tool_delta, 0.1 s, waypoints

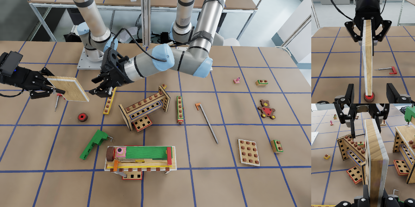R -354 496 340, 84 55 0, -3 5 -100, 17. L -221 469 340, -86 50 -2, -3 0 100, 51. Camera 809, 4 87 50, 100 -4 0

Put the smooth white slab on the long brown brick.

R504501506501502497483 L500500499500500500499
